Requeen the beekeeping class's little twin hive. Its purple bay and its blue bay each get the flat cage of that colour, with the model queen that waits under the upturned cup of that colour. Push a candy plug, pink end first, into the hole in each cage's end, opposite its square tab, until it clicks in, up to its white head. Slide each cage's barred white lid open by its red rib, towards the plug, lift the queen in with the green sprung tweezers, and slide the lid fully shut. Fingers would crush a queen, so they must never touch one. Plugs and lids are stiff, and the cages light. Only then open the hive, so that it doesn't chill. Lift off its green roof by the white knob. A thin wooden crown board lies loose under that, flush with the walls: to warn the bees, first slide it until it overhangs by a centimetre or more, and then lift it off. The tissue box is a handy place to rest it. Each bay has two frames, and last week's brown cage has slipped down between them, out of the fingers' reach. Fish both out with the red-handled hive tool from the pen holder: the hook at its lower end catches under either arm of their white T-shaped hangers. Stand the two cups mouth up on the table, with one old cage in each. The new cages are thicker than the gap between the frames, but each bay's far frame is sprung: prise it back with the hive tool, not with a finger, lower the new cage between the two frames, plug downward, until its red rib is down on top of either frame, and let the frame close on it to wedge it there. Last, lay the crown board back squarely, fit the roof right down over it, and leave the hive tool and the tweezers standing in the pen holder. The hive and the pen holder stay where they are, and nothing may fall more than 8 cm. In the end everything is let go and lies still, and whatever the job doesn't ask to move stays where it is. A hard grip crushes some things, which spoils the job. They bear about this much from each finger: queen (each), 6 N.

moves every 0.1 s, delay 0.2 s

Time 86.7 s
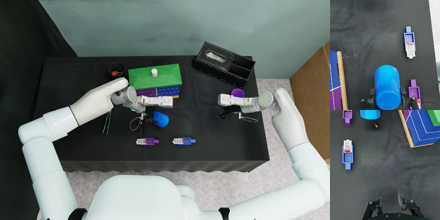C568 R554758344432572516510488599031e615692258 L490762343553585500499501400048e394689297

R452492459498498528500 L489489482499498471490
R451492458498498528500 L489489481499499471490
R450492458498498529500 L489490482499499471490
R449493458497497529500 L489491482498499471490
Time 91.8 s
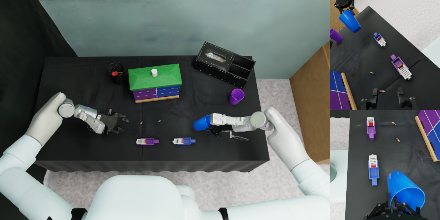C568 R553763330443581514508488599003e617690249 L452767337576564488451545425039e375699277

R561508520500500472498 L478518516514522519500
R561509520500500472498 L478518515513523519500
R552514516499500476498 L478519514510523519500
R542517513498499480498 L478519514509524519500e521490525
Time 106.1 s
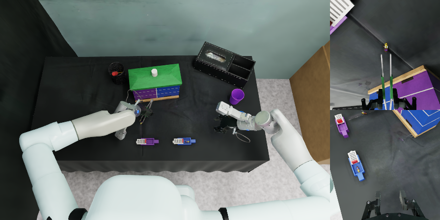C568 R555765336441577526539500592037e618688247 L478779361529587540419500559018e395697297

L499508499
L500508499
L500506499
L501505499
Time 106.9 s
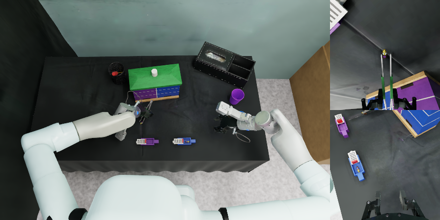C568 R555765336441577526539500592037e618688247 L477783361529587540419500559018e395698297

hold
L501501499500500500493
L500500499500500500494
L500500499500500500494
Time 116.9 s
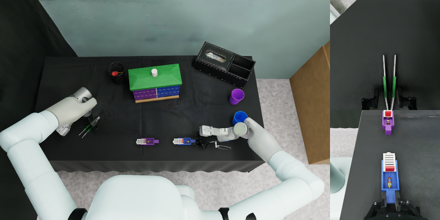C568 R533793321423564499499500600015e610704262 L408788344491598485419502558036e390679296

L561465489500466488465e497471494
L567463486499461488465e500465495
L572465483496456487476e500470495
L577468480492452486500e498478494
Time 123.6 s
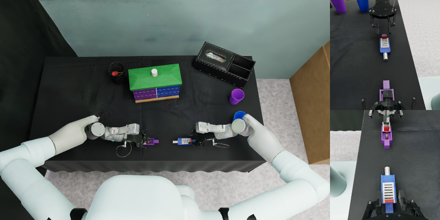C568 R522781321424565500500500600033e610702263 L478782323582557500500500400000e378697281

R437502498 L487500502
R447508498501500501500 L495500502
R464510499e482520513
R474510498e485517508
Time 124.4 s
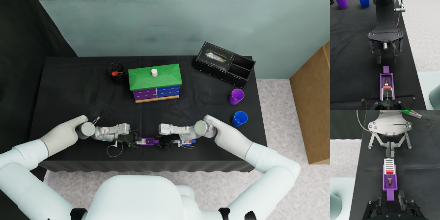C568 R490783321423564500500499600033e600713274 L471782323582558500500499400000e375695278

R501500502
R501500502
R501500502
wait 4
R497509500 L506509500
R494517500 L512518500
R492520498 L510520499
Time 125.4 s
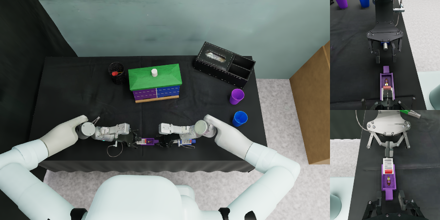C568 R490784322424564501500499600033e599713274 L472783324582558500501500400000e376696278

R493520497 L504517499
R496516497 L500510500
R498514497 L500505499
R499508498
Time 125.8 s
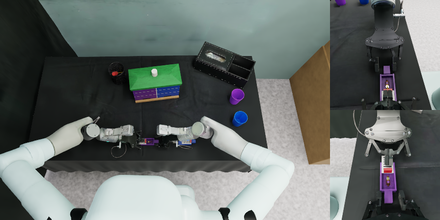C568 R488791322424564501500499600033e596716275 L474789323582558500500500400000e378699281

R499504498
R499501499499500500466
R499501499499500500466
R500500498500500500478
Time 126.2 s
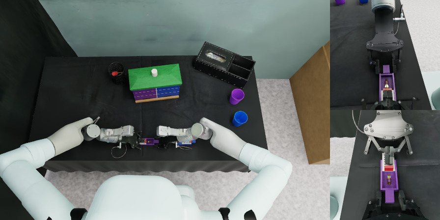C568 R488793322424564501500499600021e596717276 L474789323582558500500500400000e378699281

R500500499500500500485
R500500499500500500485
R500500500500500500485
hold
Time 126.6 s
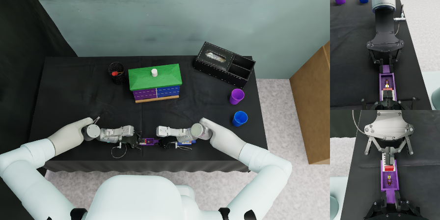C568 R488793322424564501500499600015e595717276 L474789323582558500500500400000e379700281

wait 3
L506500500
L512500500
L516500500
L518499499
L518498499
L518498499
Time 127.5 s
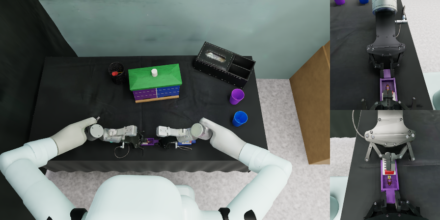C568 R488793322424564501500499600015e595717276 L479790324581558500501500400000e381701283

L515498499
L513499499
L510499499
L509499499
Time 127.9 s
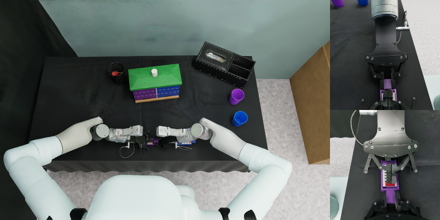C568 R488793322424564501500499600015e596717276 L485790323581558500500500400000e383702285

L506499499
L505499499
L504499498
L504499498
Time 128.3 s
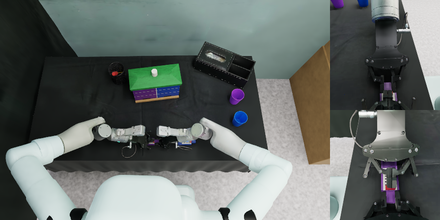C568 R488793322424565501500499600015e596717276 L486790324581558500501500400000e383702285

L493496498
L483493498
L485494499
L493497501
hold
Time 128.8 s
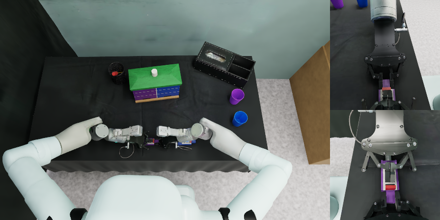C568 R488793322424564501500499600015e596717276 L482788323582558500501500400000e381701284

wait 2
R500500500500500500519 L493478509500497501500
R500500500500500500519 L487458519499494502500
R500500500500500500516 L492447539499487504500
L501449551499482506500
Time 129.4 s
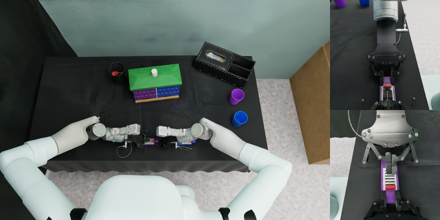C568 R488793322424564501500499600030e596717276 L479781326581559502505498400000e379697283

L507451557499480506540
L507453559499479505540
R508479503499502499500 L508456560500479505540e512496515
R515458506499505498500 L508458560500478505528e517500519
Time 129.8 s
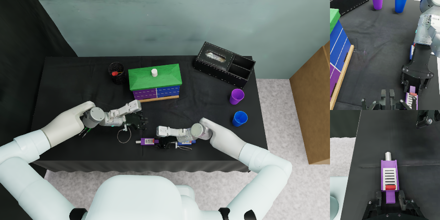C568 R488793322424564501500499600033e597716275 L479763348571567522534496406027e379690284

R528451523499516495500 L508461562500477503515
R537457534497526492500 L508463563501476502507
R542461537497530491521 L508470556502479501500
R541460537498530492521 L508477548501482501500
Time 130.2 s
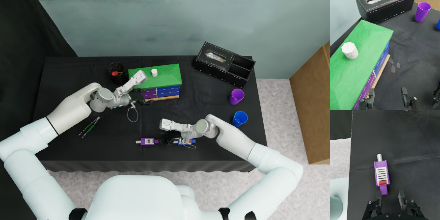C568 R498779328431571513522504597033e603710271 L481749373555571544564498423055e387689292

R541460537499530494515 L505486535500486501500
R541460537500531496500 L505488526501490500500
R541461536501531497500 L503494513500496500500
R540462535501531498500 L502497504
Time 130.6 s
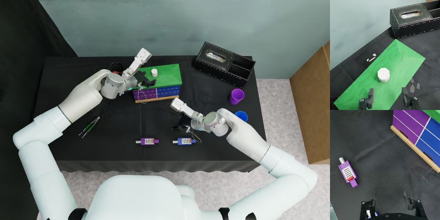C568 R515764343450578538563503578054e608705266 L483742388544571555578500438055e395690299

R534466530502527499500 Le501505500
R528471526504522500500 Le501505499
R520479519503516501500
R515484514502512501500
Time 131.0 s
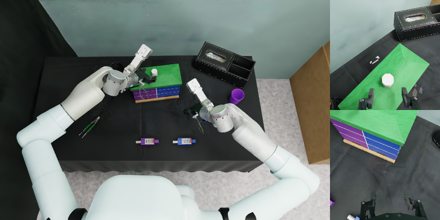C568 R530751355471578556588500547054e608705265 L483741389543571556579500438055e397690300

R507490508501506500500
R502494504
R500498501
hold
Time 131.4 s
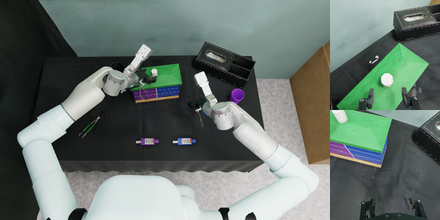C568 R533747359476577560593499538054e608705266 L484741389544571555579500438055e397691300

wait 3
L504507506
L508514511500499500500
L511518512
L511518512
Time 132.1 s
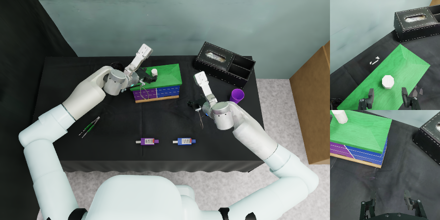C568 R533747359476577560593499538054e608705266 L485743391543571556579500439055e399691301

L508513510
L506510507
L503506503
L501503501
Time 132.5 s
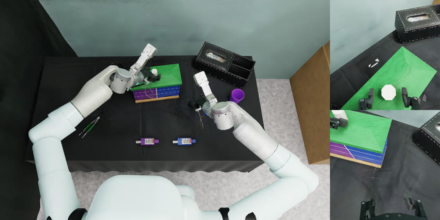C568 R533747359476577560593499538054e608705266 L488748396543571556579500439055e404693303

L500501500500500500460
L500500500501500500460
L501500500501500500460
L500500500500500500476
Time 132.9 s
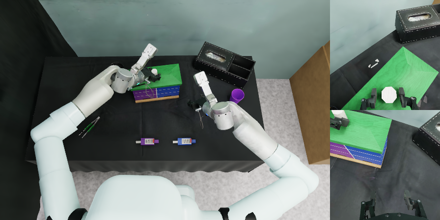C568 R533747359476577560593499538054e608705266 L488749396543571556579500439026e405693303

L500500500500500500476
L500500500500500500476
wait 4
L500491500
L500482500
L495470494
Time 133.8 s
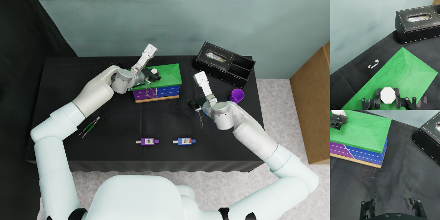C568 R534747359476577560593499538054e608705266 L488749395543571555579500439026e404693303

R500499500 L489462487
L475473470
L465486456
R481501517499503500500e483505526 L458497447
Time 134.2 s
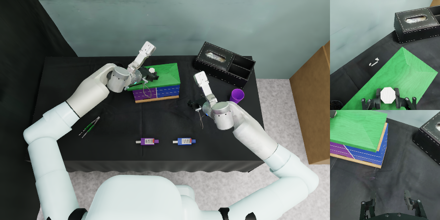C568 R533747359476577560593500538054e607706268 L484739389543571556579500439026e397690299

R462502534498506500500e463512549 L458498447
R445501542498505500500 L459496448
R445500543498506500500 L458496448e459498445
R445501542498506500500 L467514459e470503453
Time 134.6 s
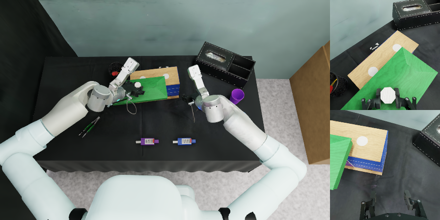C568 R523748370482578560595499530054e596708280 L467739368543572555579500439026e379690283

R446502541498506500500 L476533469
R447502541497506500500e437486538 L488549482
R448501541498506499500e433480533 L495555492
R455498537499506499500 L500557497
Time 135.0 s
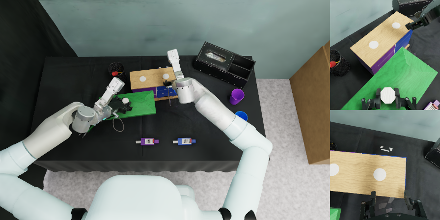C568 R503749387487580558598501521054e572708297 L457750355543571556579501439026e370692270

R460499531499505499500 L502558497
R472500523499503499500 L501550498
R479500516499502499500 L501542499
R491500508 L501528500
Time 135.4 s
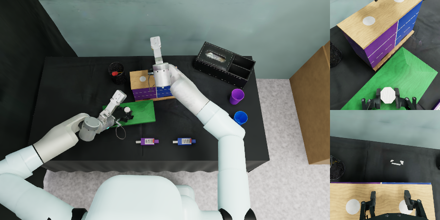C568 R488749400492581558599500514054e552702305 L457772354543571556579500439026e371698270

R496500502 L502520500
L502516501
L502516501
L502509501
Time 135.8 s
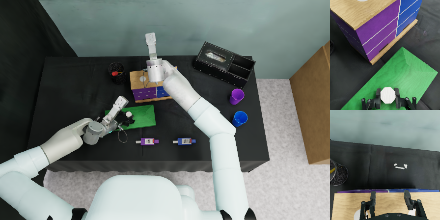C568 R486749402493582557599500512054e545700306 L456782354543571556579500439026e373702271

L502502501e501506498
L501500501e500505497
hold
hold
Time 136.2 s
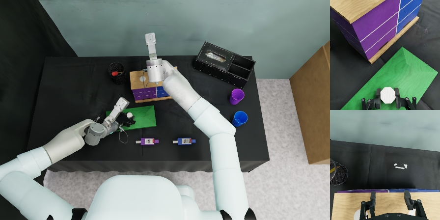C568 R486749402493582557599499512054e545700306 L457784355543571556579500439026e374704271

hold
hold
R499501502
R499502505
R500502505
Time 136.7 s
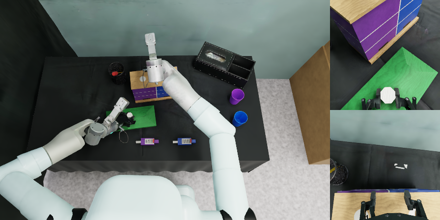C568 R486750402493582557599499513054e544699306 L457784355543571556579500439026e374704271

R500502506
R500502506
R500502505
R500502505
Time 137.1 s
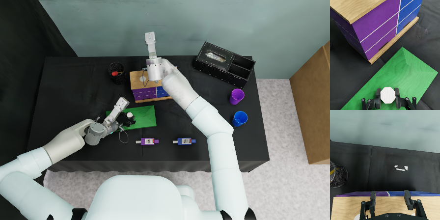C568 R486751405493582557599499513054e542698306 L457784355543571556579500439026e374704271

R499503506
R499502505
R500503505
R500504505
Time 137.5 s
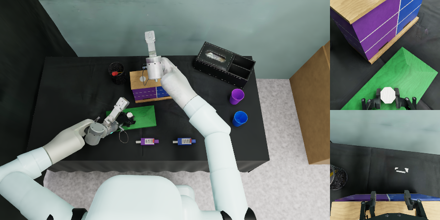C568 R485752407493582557599499513054e539697306 L457784355543571556579500439026e374704271

R501503504
R500504502
R500506501
R500506501
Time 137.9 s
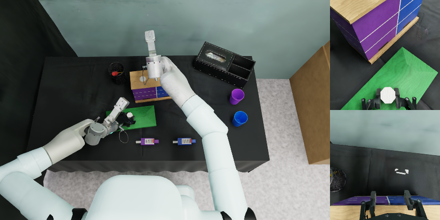C568 R485753408493582557599499513054e537696306 L457784355543571556579500439026e374704271

R500506498
R501505495e510501501
R501503492e514501501
R504500494
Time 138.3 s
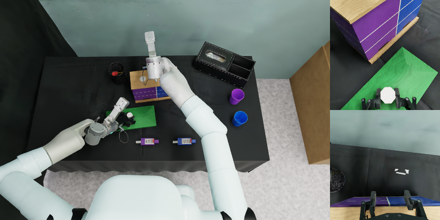C568 R485755407493582557599500513054e538697306 L457784355543571556579500439026e374704271

R501499495
R500501494
R501501493
R501501494
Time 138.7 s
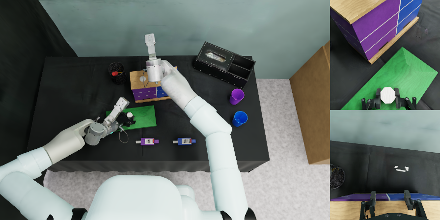C568 R486755405494582557599498513054e542698306 L457784355543571556579500439026e374704271

R501502493
R500502492
R500502494
R500502494
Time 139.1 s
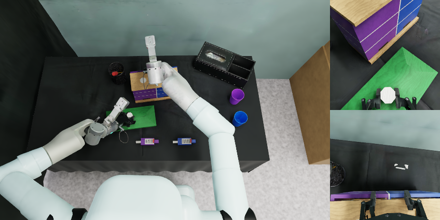C568 R486755403494582558599498513054e545699306 L457784355543571556579500439026e374704271

R501502493
R501503494
R500502496
R500501498
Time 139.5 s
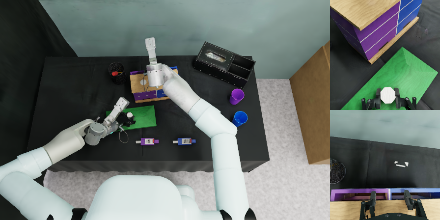C568 R486755400494582558599499513054e547700305 L457784355543571556579500439026e374704271

hold
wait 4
R500493502 L500500500500501500525
R500485504 L500500500500501500526
R500478484506508508500 L499499500500500500522
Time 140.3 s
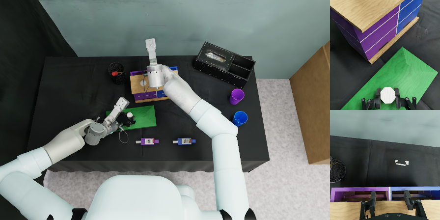C568 R486755400493582557599499513054e549702305 L457784355543571556579500438027e374704271

R500476463512515516500 L499499501500500500506
R500489446513518522500
R502498444514520524500
R501505450514518526471 L489484491
